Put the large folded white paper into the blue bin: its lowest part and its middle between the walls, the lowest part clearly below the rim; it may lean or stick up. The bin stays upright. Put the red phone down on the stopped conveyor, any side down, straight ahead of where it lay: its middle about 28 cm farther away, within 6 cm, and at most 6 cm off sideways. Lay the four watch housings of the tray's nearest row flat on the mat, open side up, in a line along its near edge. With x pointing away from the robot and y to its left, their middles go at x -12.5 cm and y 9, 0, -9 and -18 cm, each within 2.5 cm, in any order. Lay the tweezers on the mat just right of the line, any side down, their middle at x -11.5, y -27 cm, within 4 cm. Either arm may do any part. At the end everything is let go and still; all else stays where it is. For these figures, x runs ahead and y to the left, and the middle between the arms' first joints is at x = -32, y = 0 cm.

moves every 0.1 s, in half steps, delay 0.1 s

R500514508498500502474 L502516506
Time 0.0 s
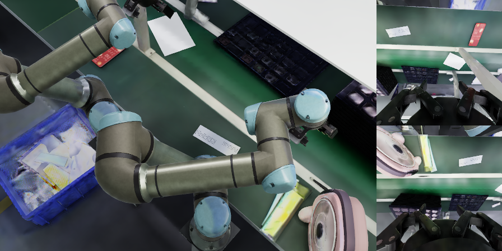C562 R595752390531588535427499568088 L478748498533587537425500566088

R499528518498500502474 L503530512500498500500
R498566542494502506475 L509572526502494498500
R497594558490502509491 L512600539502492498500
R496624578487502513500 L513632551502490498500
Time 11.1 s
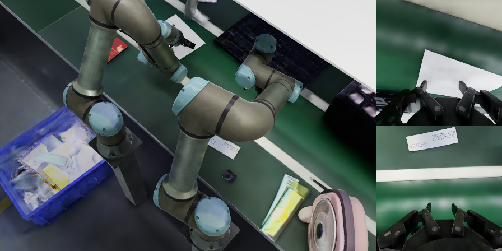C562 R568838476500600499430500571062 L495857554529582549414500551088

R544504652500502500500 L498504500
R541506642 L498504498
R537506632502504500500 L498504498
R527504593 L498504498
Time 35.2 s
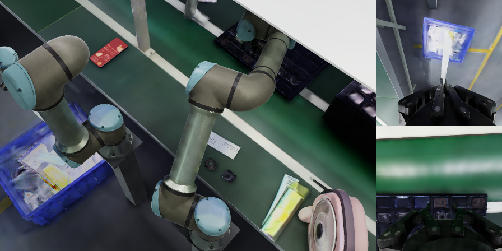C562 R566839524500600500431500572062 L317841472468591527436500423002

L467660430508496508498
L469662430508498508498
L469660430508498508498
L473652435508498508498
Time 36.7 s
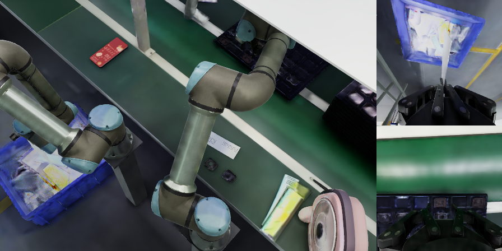C562 R566839524500600500431500572062 L307892450457584534439500421002

R498540500 L494580492502500502498
R500550500 L493614490
R500544500 L491648486
R498534500 L491656486500500502498
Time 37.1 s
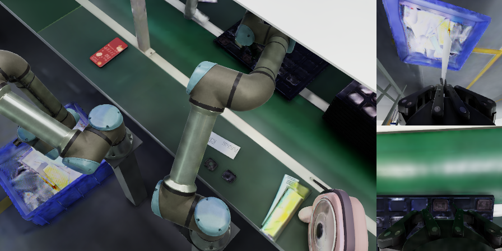C562 R566848524500600500431500572062 L305910449456583534439500421002

R498522500 L493662486
R498518500 L497662490502500502498
R500510500 L504642500
R500504500 L514624509
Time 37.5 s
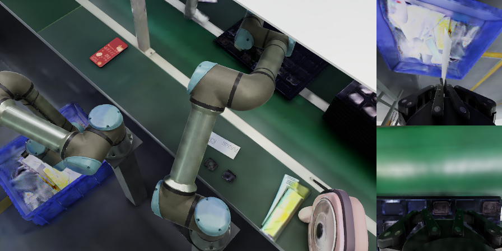C562 R566851524500600500431500572062 L303939447455582535439500421002

R500500500500502500465 L523602521
R500500500500502500465 L529594527
R500500500500500500466 L534586534
R500500498500500500479 L538584536
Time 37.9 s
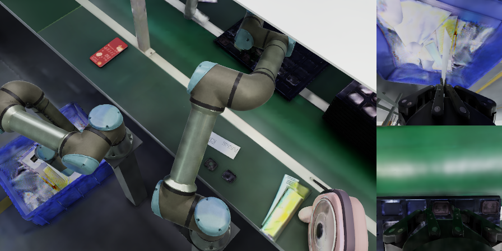C562 R566851524500600500431500572048 L308956452455582535439500421002

R500486498500500500479 L540584538
R498470498500500500479 L540582538
R494446494 L540582538
R490428492 L540582538
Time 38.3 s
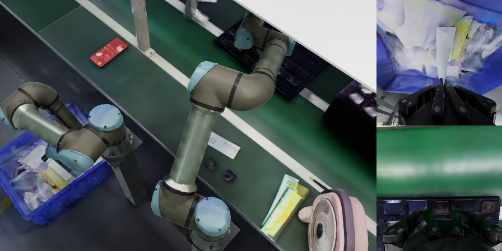C562 R566847523500600500431500572048 L315971459455582535439500421002

R487434487 L533568530
R485448487 L525552521
R488472491 L514526509500500502540
R494486496 L508512502500500500540
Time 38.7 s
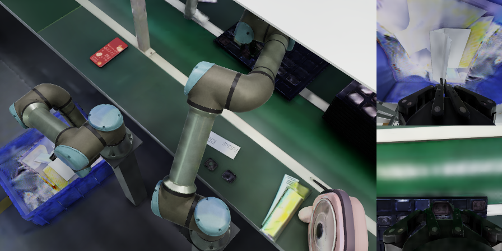C562 R564838521500600500431500572048 L319981464455582535438500421002

R498496500 L502500498500500500540
R498496500 L502500498500500500537
R500494502 L500500500500500500524
R500494502 L500500500500500500511
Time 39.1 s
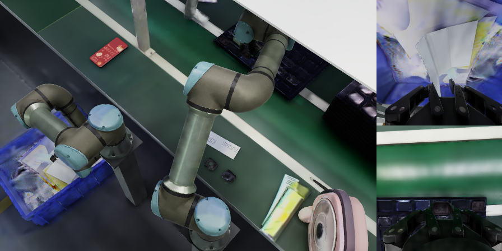C562 R564838521500600500431500572048 L319981464455582535438500421052

R500496502
hold
hold
hold
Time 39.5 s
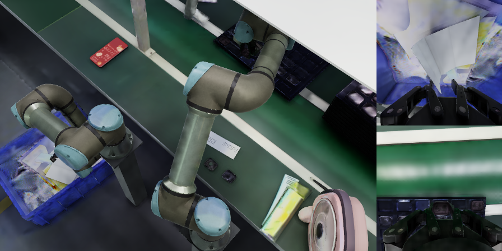C562 R564837521500600500431500572048 L320981464455582535439500421053

hold
hold
R491500486 L500482500500500500535
R484500469 L500464500498500498535
R464500428 L500418500496502496535
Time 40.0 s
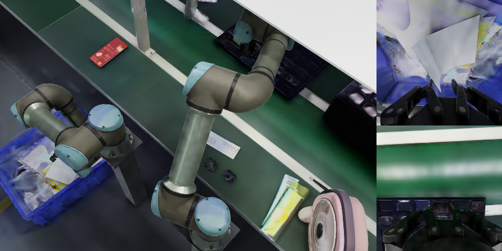C562 R562837519500600500431500572048 L320978464455582535439500421066

R451500399 L500386500494504494522
R435500369500498500490 L502352500494506492508
R431500362 L500342500494506492500
R427502356500496500490 L500336500492506492500
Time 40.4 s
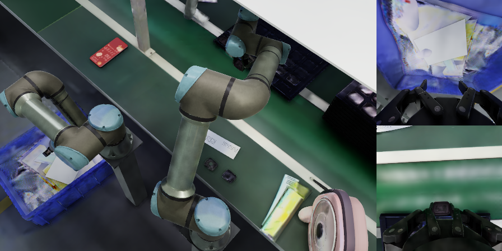C562 R552837498500600500430500572048 L320954464460585533436500423088

R427500356 L500336500492506492500
R427502356 L502336500492504492500
R427500356500498500490 L502336498492504492500
R427502356 L502336498492506492500
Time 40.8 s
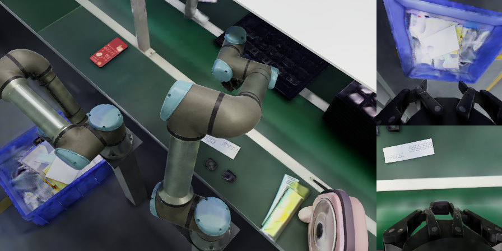C562 R538837471500600500429500571048 L320924464466589530434500425088

R427502354500496500490 L500336500492506492500
R427502354 L500336500492506492500
R427502356 L500336500492504492500
R427502356500498500490 L500334500492506492500
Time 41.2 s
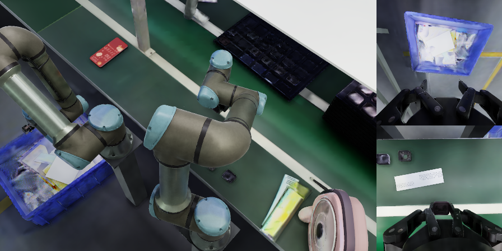C562 R525837444500600500428500569048 L320894464472592526431500428088

R427502354 L502334498492506492500
R431504364500496500490 L506336502492508492500
R434510373 L510336506492508492500
R449538405 L523340523494518494500
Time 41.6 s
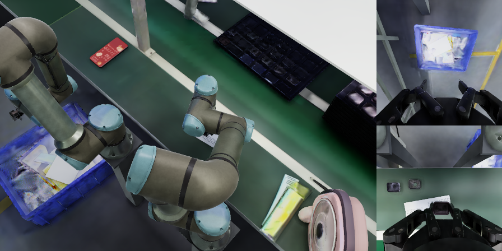C562 R512838419500600500427500568048 L321864464478595523428500431088

R459562432 L536344536494526496500
R474570465 L563370561498540498500
R481562475 L582388580500548500500
R493544490 L603430599506558502500
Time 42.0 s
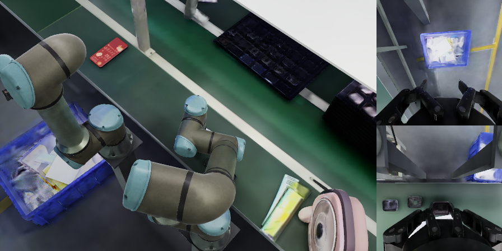C562 R506848410500600500427500568048 L331839474485596525414500449088

R496534494 L613452610508562502500
R498516498 L620486614510564502500
R498510496 L620496614510566502500
R500502498500500500514 L623506612510566501500
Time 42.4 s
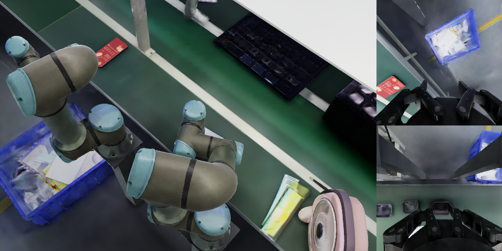C562 R506852410500600500427500568048 L352833495495594535401500486088

R500502498500500500514 L623508612510566501500
R500502498500500500514 L622508614510564499500
R500502498500500500507 L620506614512564497500
L625518606514566493500
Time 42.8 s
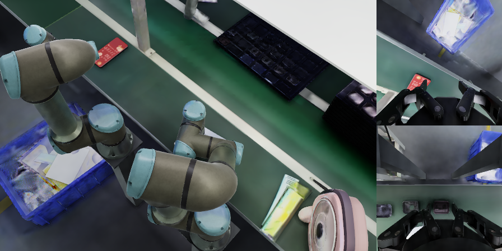C562 R506852409500600500427500568062 L374834516512591540404500528088

L629534599516568491500
L618554574519562489500
L605564553519556487500
L573554526513538489500
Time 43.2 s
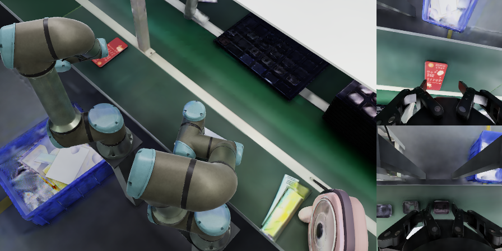C562 R506852409500600500427500568062 L396841531534585541423500563088

L549540514508526492500
L520518507504510496500
L510510502
hold
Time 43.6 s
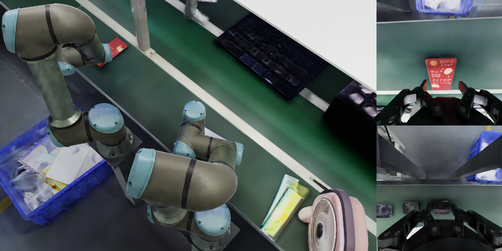C562 R506852409500600500427500568062 L402846532541582540430500572088

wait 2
R502484500 L510508506500498500500
R502468502 L519514515500496500500
R507434516 L529524523498494500500
R510416531 L531526526498494500500
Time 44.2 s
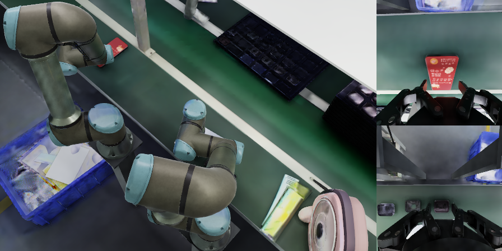C562 R506847410500600500427500568062 L405848535540582541429500570088

R519426569 L521528519
R525452597 L509524510
R532484630 L502522502
R535494642500502500500 L502518500
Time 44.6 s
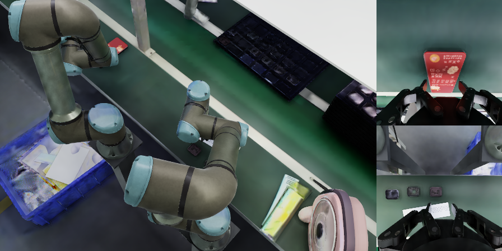C562 R510837426500600500427500568062 L408853537540582541428500569088

R538504652 L500516500
R538502652500504500500 L500514500
R537502650 L500510500
R537502650 L500506500
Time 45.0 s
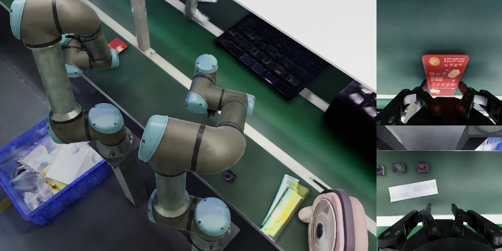C562 R517837454500600500428500569062 L408855537540582541428500569088

R537502650 L500502500500498500474
R536504652500502500500 L500502500500498500474
R537502650 L500500498500500500474
R536502652500504500500 L500500500500500500479
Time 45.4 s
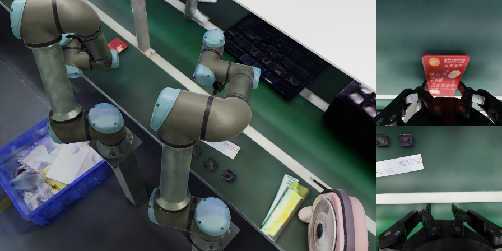C562 R524838482500600500428500570062 L408855537539582542427500569083

R537502650 L500490500500500500479
R536504652 L498478500500500500479
R537504650 L500452500
R537504650500502502500 L500434502
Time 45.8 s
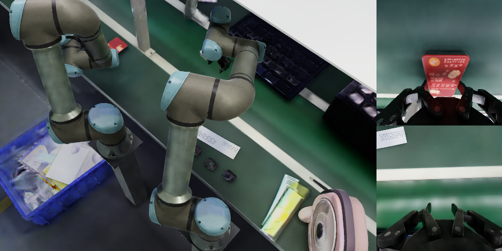C562 R531838510500600500429500571062 L408852537540582541428501569083

R535504650 L500438502
R535504650498504500500 L500454502
R533504640 L500478502
R530506628 L500488502
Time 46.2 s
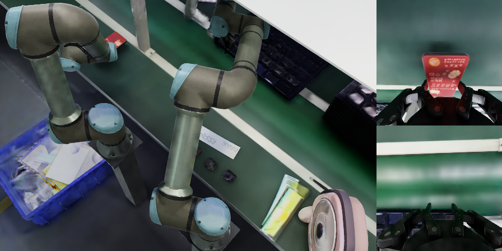C562 R538839537500600500430500572062 L408843537540582541428500569083

R522506589
R513504561
R505502524
R501500512
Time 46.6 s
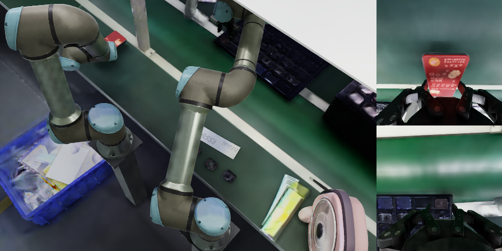C562 R541839551500600500430500572062 L408843537540582541428500569083

hold
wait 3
R500510500
R500522500
R502542500
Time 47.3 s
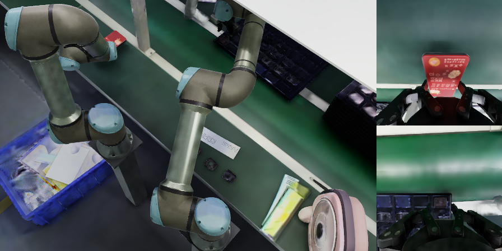C562 R541841550500600500430500572062 L408843537540582542428500569083

R502552500
R502548500
R502536500
R500526500
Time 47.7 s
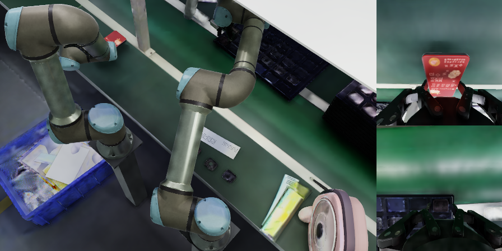C562 R541848551500600500430500572062 L408843537540582542428500569083

R500522500
R500512500
R500506498
R500502498500502500465
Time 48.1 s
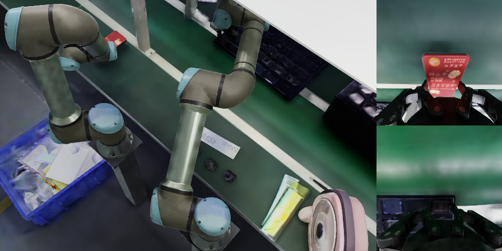C562 R541851551500600500430500572062 L408843537540582542428500569083

R500502500500502500465
R500498500500500500466
R500502498500500500479
R500488498500500500479
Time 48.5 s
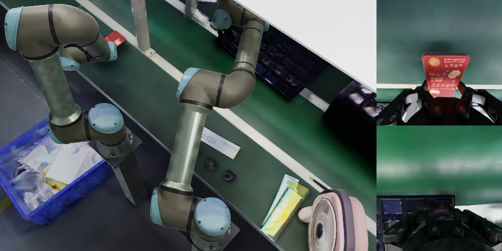C562 R541851551500600500431500572048 L408843537540582542428500569083

R500472498500500502479
R496448494
R492430492
R489432487
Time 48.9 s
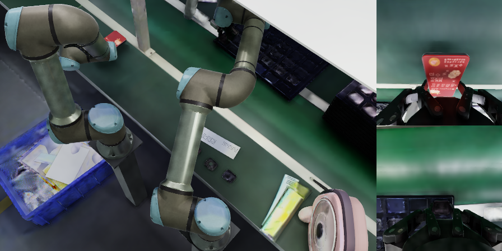C562 R541844550499600500431500572048 L408843537540582542428500569083

R485450485
R489472489
R494486496
R498496502
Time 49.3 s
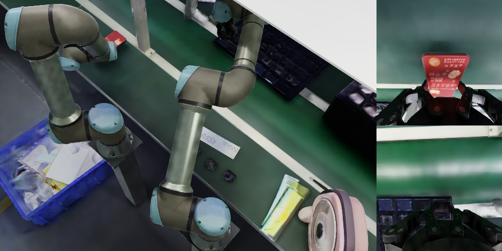C562 R539838548499600500431500572048 L408843537540582542428500569083

R498496502
R498496502
R500496502
hold
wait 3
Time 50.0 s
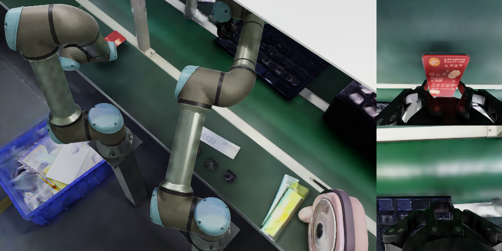C562 R539837548499600500431499572048 L408843537540582542428500569083

R491500480
R484500459
R463498406
R448498371500498498490
R434498334
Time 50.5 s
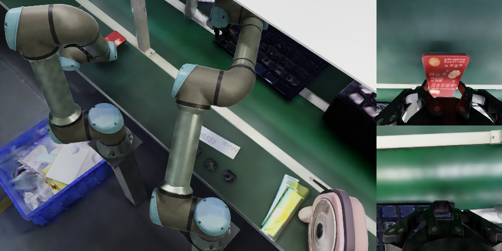C562 R533838533499600500431500572048 L408843537540582542428500569083

R434496330500496498490
R433496322
R433496324
R431500322502498500490
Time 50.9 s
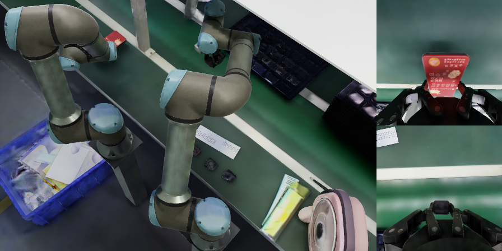C562 R521838501500600500429500571048 L408843537540582542428500569083

R431500324
R431500322500496500490
R431498324
R431500322500496500490
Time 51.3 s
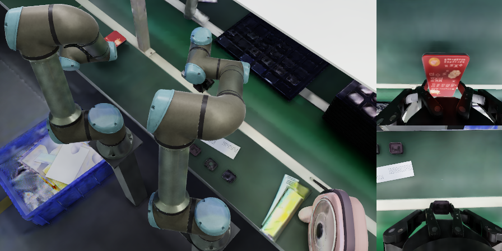C562 R508838468500600500428500569048 L408843537540582542428500569083

R433500324
R434502330
R436502339500498500490
R448528379
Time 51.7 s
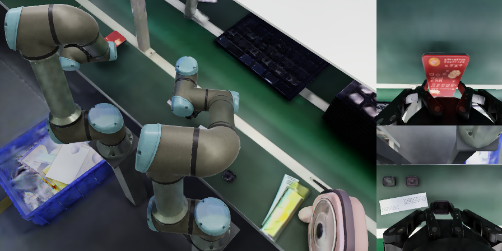C562 R496838437500600500427500569048 L408843537540582542428500569083

R458554416
R474570457
R479568471
R491550490
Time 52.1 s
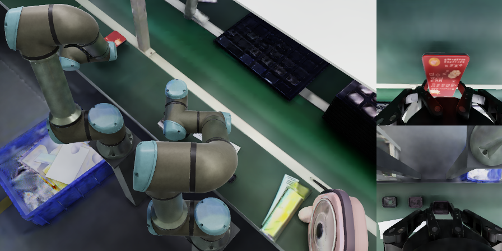C562 R490848425500600500427500568048 L408843537540582542428500569083

R494536494
R500516498
R500508498
R500502500500498500514
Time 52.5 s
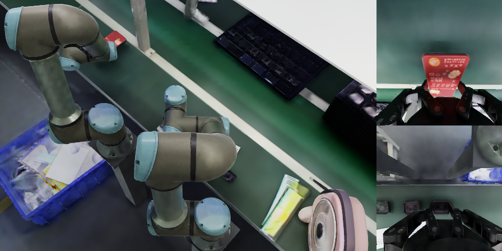C562 R489852425500600500427500568048 L408843537540582542428500569083

R500502500500498500514
R500502500500500500514
R500500498500500500507
R500478500
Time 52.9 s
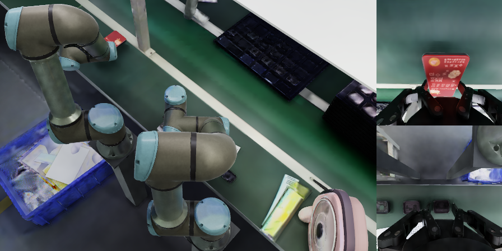C562 R489852425500600500427500568062 L408843537540582542428500569083

R502456502
R524424501498492502500
R546408496496486504500
R597430479492466508467
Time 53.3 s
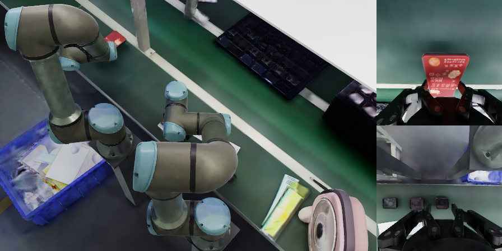C562 R493841424499600498424500564062 L408843537540582542428500569083

R632464463488452509467
R667496448481436511468
R675498445480434509484
R685500443478432507500
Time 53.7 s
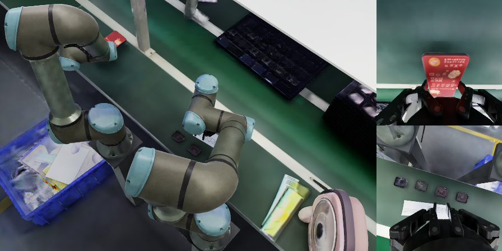C562 R520837416495599487406500534028 L408843537540582542428500569083

R685498443478432505500
R685500443476432503500
R685500443476432501500
R687500443476432497500
